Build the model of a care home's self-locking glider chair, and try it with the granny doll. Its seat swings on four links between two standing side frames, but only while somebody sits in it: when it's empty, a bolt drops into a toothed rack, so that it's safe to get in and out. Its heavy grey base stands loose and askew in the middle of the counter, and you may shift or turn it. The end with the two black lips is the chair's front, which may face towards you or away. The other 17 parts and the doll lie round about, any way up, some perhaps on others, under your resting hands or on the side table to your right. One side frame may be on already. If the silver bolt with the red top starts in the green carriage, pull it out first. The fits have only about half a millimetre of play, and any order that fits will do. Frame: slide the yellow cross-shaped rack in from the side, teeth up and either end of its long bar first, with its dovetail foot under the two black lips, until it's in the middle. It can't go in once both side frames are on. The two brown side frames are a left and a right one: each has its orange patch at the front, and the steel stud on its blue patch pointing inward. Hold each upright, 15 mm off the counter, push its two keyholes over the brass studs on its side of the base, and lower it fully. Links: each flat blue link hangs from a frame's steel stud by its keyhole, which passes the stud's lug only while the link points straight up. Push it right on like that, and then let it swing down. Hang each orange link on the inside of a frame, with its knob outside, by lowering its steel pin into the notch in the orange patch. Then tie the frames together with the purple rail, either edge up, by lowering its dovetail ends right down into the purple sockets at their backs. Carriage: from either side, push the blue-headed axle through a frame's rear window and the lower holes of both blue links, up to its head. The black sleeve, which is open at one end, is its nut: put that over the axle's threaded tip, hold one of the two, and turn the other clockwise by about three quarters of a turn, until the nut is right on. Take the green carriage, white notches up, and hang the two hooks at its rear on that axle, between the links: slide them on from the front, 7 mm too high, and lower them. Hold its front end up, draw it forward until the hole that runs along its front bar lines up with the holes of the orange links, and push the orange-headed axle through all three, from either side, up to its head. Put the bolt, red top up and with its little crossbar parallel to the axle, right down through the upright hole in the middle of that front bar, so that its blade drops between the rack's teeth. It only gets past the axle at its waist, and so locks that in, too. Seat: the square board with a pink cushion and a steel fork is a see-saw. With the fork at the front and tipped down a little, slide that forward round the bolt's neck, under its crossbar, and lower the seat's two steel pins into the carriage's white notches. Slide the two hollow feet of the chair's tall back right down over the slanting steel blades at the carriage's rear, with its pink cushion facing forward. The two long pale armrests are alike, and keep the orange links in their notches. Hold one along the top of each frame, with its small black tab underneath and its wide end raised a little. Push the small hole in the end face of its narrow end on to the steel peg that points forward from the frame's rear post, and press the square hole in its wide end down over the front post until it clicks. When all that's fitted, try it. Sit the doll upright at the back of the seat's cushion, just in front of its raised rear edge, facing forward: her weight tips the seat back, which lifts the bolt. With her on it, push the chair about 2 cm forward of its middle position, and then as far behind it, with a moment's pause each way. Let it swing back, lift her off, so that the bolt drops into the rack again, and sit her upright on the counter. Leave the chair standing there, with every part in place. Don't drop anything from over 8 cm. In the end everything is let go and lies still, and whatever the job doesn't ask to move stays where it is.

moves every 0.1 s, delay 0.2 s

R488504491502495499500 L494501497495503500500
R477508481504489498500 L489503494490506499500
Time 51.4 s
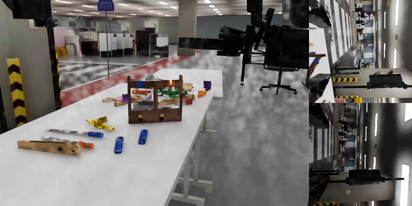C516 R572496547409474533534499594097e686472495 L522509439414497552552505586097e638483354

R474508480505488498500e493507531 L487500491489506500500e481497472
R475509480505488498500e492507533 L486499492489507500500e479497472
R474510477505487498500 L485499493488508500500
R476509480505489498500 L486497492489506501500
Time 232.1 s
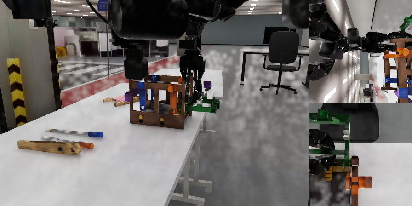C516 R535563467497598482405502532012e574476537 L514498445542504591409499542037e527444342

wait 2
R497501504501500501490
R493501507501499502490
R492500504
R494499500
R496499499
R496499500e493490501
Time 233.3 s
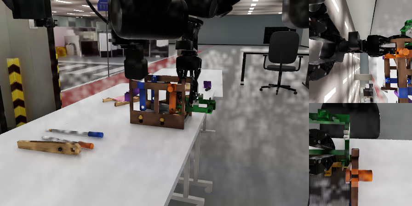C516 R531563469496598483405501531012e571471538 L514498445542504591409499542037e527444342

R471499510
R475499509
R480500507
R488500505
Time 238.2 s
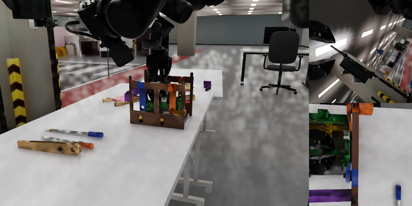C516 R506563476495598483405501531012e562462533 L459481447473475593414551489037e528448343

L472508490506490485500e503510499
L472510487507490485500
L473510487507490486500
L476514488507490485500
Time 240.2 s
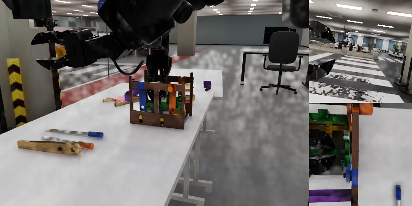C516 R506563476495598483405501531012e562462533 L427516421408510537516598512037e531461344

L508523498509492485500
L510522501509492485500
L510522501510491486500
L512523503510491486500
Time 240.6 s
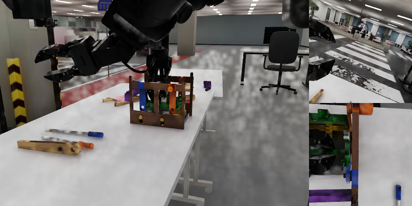C516 R506563476495598483405501531012e562462533 L430526420408526528534590529037e532464345

L513523502509491486500
L513521504509491486500
L514521505510491486500
L515520505510491487500e504513506
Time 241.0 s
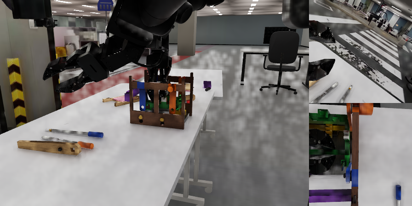C516 R506563476495598483405501531012e562462533 L435536420412543520547575546037e532466347

L515521503509490487500e504514506
L517521505509490486500
L516520506509490486500
L516519507509489487500
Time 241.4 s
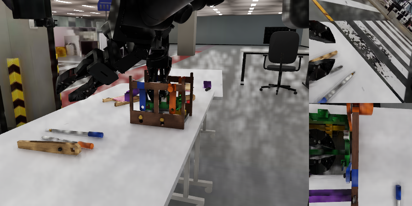C516 R506563476495598483405501531012e562462533 L442545422420557516553557562037e533471349

L517519507509489487500
L519519508509489486500
L518518508508488487500
L518517510509488487500
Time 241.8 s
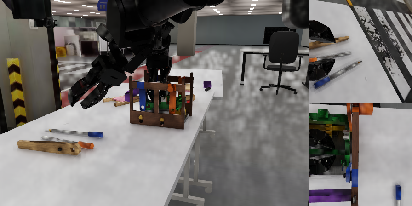C516 R506563476495598483405501531012e562462533 L449553425431571513552537577037e534474352

L519518510509488487500
L517516508508488489500
L515514509507490490500
L512511507505492492500
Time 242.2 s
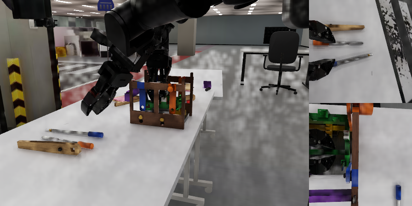C516 R506563476495598483405501531012e562462533 L457559429443581512543517589037e534478356

L505506503502496496500
L505506503502497497500
L506506504503495496500e505509505
L507506504503495496500e506509505
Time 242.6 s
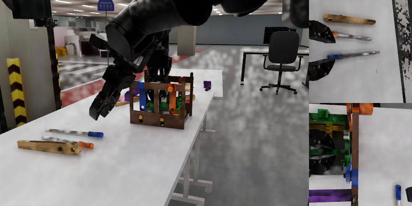C516 R506563476495598483405501531012e562462533 L461563432450586512536508593037e536481359

L507506503503496496500
L506506502502496496500
L505506503502496497500
L505506504502497497500
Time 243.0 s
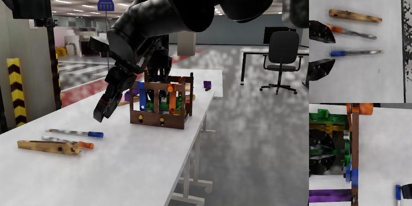C516 R506563476495598483405501531012e562462533 L464565433454588513531503595037e537484360

L504505502501498497500
L502502500
hold
hold
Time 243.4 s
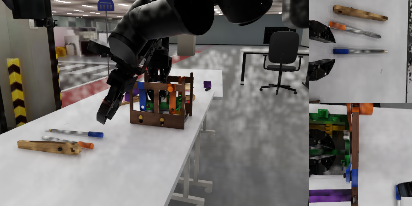C516 R506563476495598483405501531012e562462533 L465567435456589513528500596037e537485362

hold
L494514502501499501500
L488527504
L492528503
L492519501
L491513501
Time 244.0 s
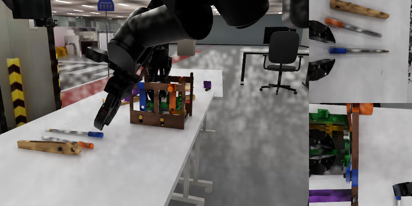C516 R506563476495598483405501531012e562462533 L463573436456589514527499596037e537486365

L492513501
L496508501500500501463
L498503500500500501463
L500501500500500500474
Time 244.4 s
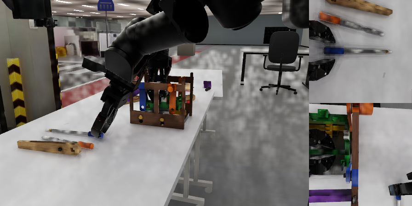C516 R506563476495598483405501531012e562462533 L460579436455588514527499596032e536487370

L501501500500500500486
L501501499500500500486
L501501500500500500486
L501494500
L501487500
L499473501
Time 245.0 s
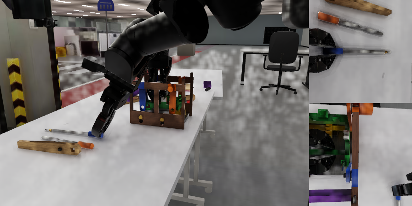C516 R506563476495598483405501531012e562462533 L460579437455588514527499596016e536486369

L498463501
L496473502
L495489502
L499498500
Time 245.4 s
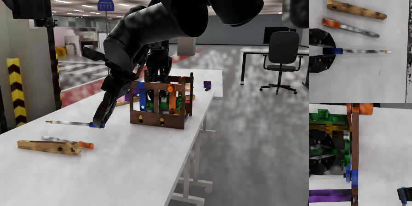C516 R506563476495598483405501531012e562462533 L460569436455589513527499596016e536485366

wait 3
L499493493500508499490
L498487485501515498490
L494482479501517499490
L496482482501517499490
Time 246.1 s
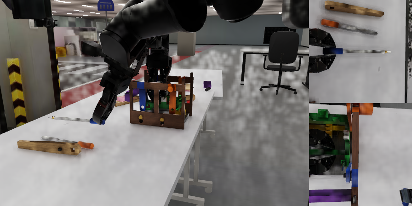C516 R506563476495598483405501531012e562462533 L461567435458589518535497594016e534482363

L498485484501518499490
L498486484501518499490
L500491484501517499490
L501494486501517499490
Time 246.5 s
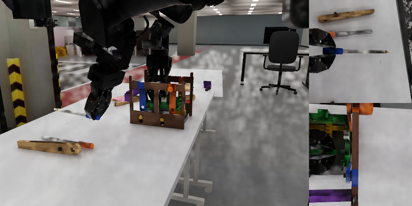C516 R506563476495598483405501531012e562462533 L460561428467589530558494581016e531473354

L503499488501517498490
L503500490501518498490
L504505490501517499490
L505508490501517499490
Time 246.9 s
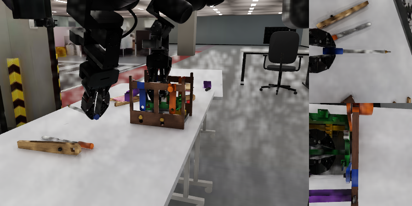C516 R506563476495598483405501531012e562462533 L461559423479589540577490563016e530466350

L507510491501517498490
L505510491501517498490
L505511491501517498490
L506511492501517498490
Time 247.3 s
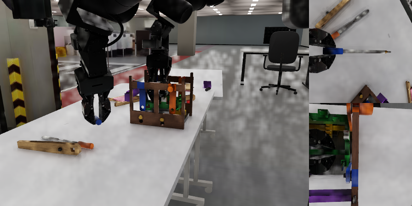C516 R506563476495598483405501531012e562462533 L464562419492589546591487540016e529464350

L506509493501517498490
L506508493501517498490
L508506495501517499490e499508511
L509504496501517499490e499508511
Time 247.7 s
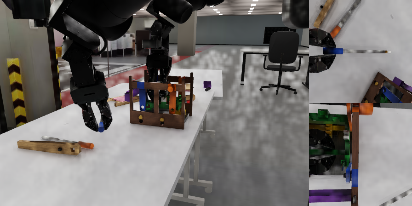C516 R506563476495598483405501531012e562462533 L468566416508587548598483514016e528465353

L511501500502515498490
L509499499501513498490
L507499499501511499490
L505498500501509500490
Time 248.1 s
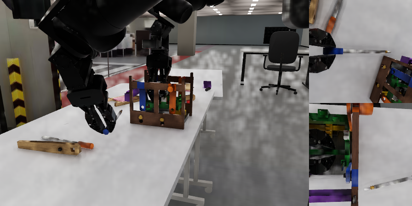C516 R506563476495598483405501531012e562462533 L472567415522586546598481490016e527467357

L506498500500508499490
L506498501501508499490
L506498501501509499490
L504499499500506499490
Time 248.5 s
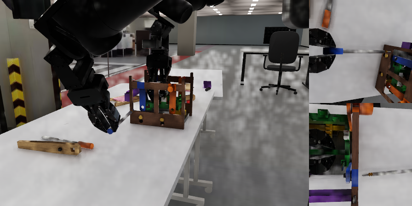C516 R506563476495598483405501531012e562462533 L475566416529585544595480476016e526468360

hold
hold
hold
hold
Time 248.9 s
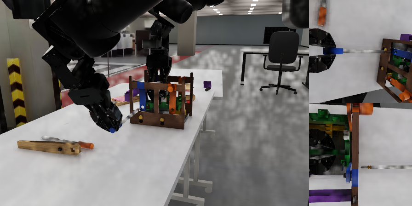C516 R506563476495598483405501531012e562462533 L477565416533584542593479470016e525468362

L500500503
L501500506
L502501507
L503501508
L503501508
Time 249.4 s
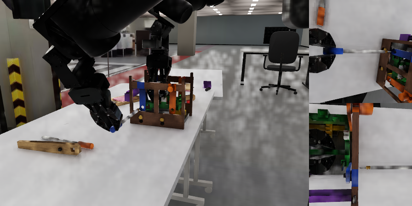C516 R506563476495598483405501531012e562462533 L477565417533585542593479470016e525468362

L502500507
L502500507
L503500508
L503500509
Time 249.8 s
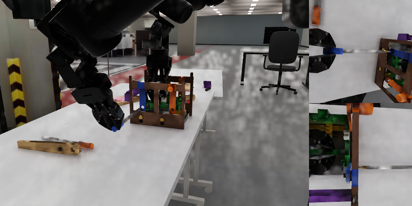C516 R506563476495598483405501531012e562462533 L478566419533585542593479470016e525468363

L503499508
L502499508
L503499508
L503500509
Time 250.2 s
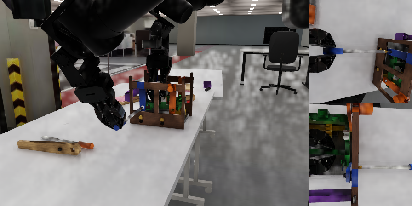C516 R506563476495598483405501531012e562462533 L479566422533585542593479470016e525468363

L503500509
L502500508
L502499508
L502499507
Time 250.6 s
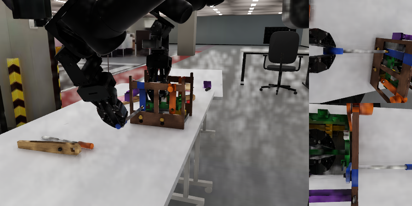C516 R506563476495598483405501531012e562462533 L479566425533585542593479470016e525468363

L502499507
L503500508
L503500509
L503499509
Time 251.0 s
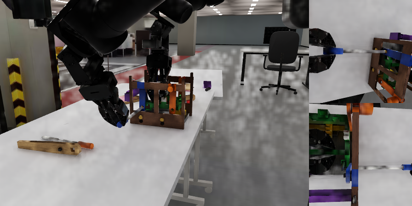C516 R506563476495598483405501531012e562462533 L480566427533585542593479470016e525468364

L503499508
L503500509
L503500509
L503499508
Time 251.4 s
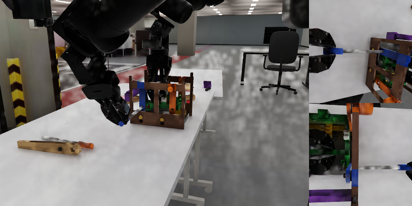C516 R506563476495598483405501531012e562462533 L481566430533585542593479470016e524469365

L502499508
L502500509
L503500508
L503500507
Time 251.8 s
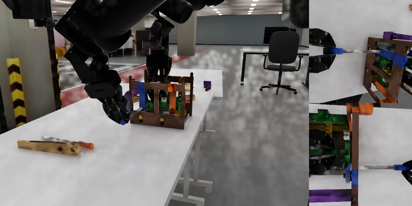C516 R506563476495598483405501531012e562462533 L482566433533585542593479470016e524469366

L503499508
L503499508
L503500508
L502500508
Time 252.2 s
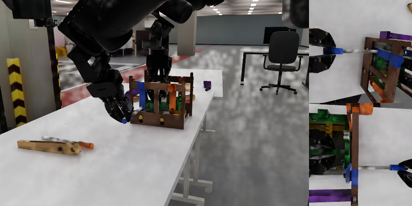C516 R506563476495598483405501531012e562462533 L483566436533585542593479470016e524469367

L503500509
L503500509
L503500508
L502500508
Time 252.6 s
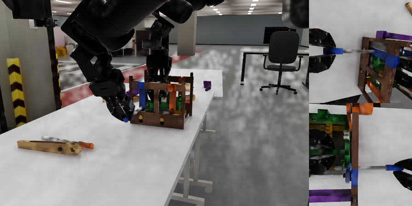C516 R506563476495598483405501531012e562462533 L483566439533585542593479470016e524469368

L502499508
L502499507
L502500507
L503500508
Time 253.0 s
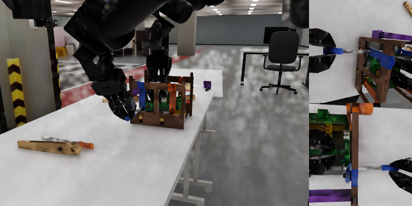C516 R506563476495598483405501531012e562462533 L484566441533585542593479470016e524469369

L503500509
L503500508
L503500508
L503500508
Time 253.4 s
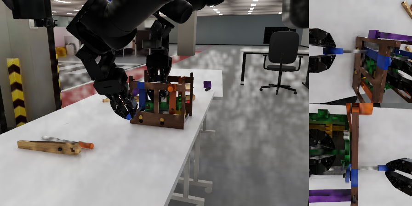C516 R506563476495598483405501531012e562462533 L485566444533585542593479470016e523470371

L503500509
L503499508
L503499508
L502500508
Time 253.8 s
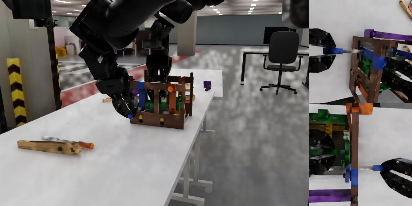C516 R506563476495598483405501531012e562462533 L486566447533585542593479470016e523470372

L502500508
L502500507
L502500506
L502500507
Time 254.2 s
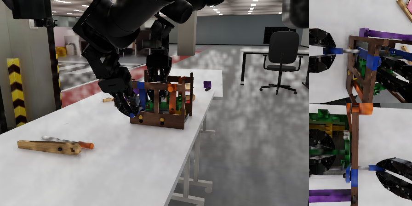C516 R506563476495598483405501531012e562462533 L487566450533585542593479469016e523470374

L503500508
L503500509e502505503
L503500508e502505503
L505500509
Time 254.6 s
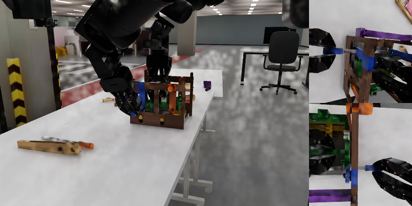C516 R506563476495598483405501531012e562462533 L487566452532585542593479470016e523470375

L504500508
L503500509
L503500508
L502500507
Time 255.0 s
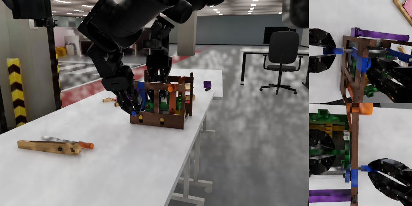C516 R506563476495598483405501531012e562462533 L488566455533585542593479470016e523471377

L502500506
L503500507
L504500507
L505500509
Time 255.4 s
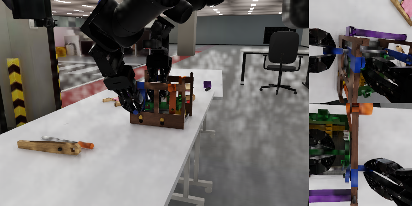C516 R506563477495598483405501531012e562462533 L489566458533585542593479470016e523472378

L500500500
L500500500500500500490
hold
hold
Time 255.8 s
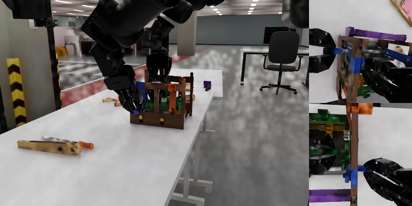C516 R506563477495599483405501531012e562462533 L489566458532585542593479470016e523472378

hold
hold
L502500500
L502499500501501500490
L502499502
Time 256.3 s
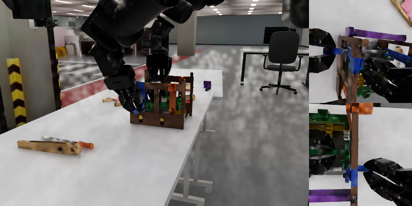C516 R506563477495598483405501531012e562462533 L489566458532585542593479470016e523472378

L502500504
L502500506
L502500506
L501500503
